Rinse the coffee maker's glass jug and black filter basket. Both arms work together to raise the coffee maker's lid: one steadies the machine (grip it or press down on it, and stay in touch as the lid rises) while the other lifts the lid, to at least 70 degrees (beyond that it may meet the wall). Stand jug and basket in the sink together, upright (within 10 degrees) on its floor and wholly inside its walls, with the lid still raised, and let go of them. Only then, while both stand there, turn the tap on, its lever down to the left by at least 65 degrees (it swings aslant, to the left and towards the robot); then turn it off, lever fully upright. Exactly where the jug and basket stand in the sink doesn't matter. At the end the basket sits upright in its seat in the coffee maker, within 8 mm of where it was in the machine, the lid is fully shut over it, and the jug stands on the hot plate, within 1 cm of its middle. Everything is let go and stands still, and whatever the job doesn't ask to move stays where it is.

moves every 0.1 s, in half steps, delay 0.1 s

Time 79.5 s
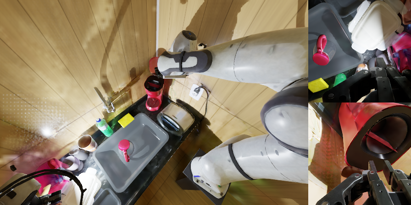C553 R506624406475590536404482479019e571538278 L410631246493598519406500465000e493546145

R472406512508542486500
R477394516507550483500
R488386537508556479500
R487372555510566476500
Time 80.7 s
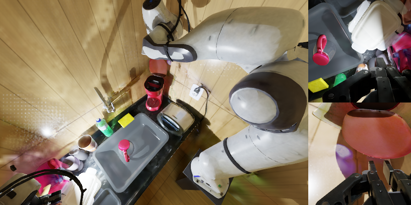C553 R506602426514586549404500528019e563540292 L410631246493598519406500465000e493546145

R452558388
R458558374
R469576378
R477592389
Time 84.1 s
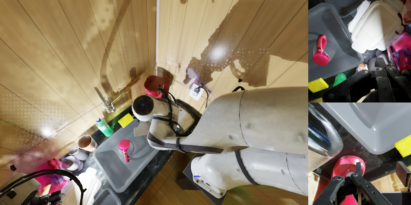C553 R483656335495591540401501484058e574540258 L410631246493598519406500465000e493546145

R434590376504486505500
R426598389505490503500
R419606401502492504500
R423596418499494502500
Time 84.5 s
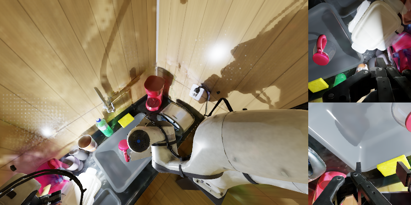C553 R474672314490588547403502476058e565540261 L410631246493598519406500465000e493546145

R419582429495496504500
R415574432494496503500
R415572432495498501500
R405584417495498501500
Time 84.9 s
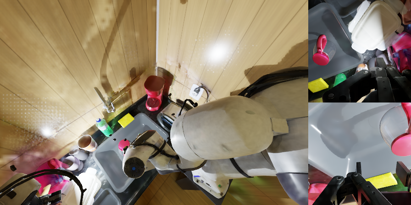C553 R465683304485585550404500471058e550543280 L410631246493598519406500465000e493546145

R400602402493498500500e354600714
R413604407494498499500
R433598421
R455564458
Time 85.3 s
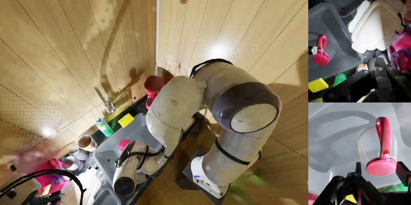C553 R454697289483587547405498469058e536552301 L410631246493598519406500465000e493546145

R470530487
R480506507
R486494515505502499500
R491492516507500500500
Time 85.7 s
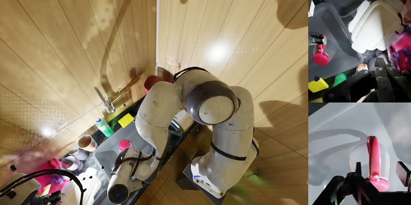C553 R452700287484587546405499470058e529557305 L410631246493598519406500465000e493546145

R494496510505500499500
R497498505
hold
hold
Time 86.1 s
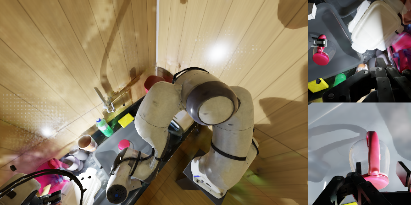C553 R451699289484586548404499471058e529557305 L410631246493598519406500465000e493546145

hold
hold
hold
hold
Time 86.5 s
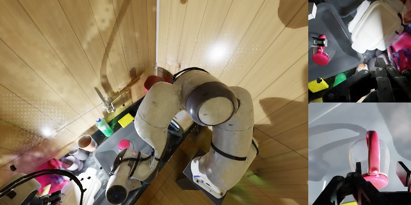C553 R451699289485586548405500470058e529557305 L410631246493598519406500465000e493546145

hold
hold
R498520511
R494542522
R489562531
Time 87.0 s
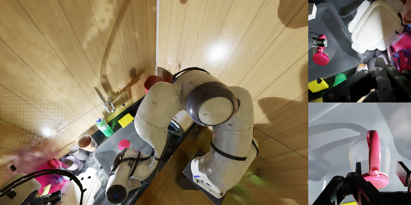C553 R451700291485586549405500470058e528559306 L410631246493598519406500465000e493546145

R485576533
R484580528
R483580525
R486556513
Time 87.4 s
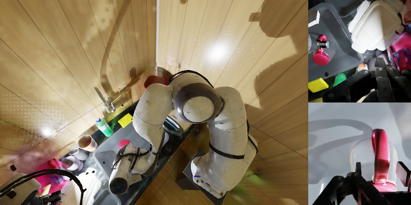C553 R450711298486586549405502469058e524565310 L410631246493598519406500465000e493546145

R487534502
R490514494
R491502492
R494498494
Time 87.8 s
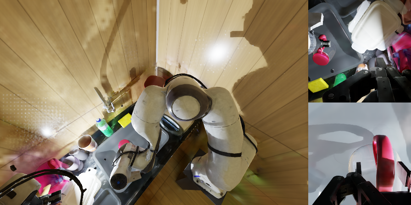C553 R449714298487587548405502469058e521569313 L410631246493598519406500465000e493546145

R496500495
hold
hold
hold
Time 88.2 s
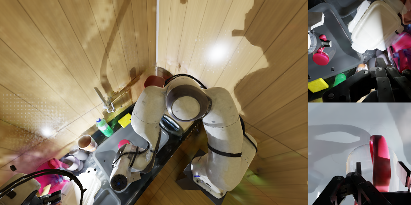C553 R448714297485586548405500470058e521569312 L410631246493598519406500465000e493546145

R503502499
R505502499
R505502499
R505502499
R503500499
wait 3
R503498499501500498460
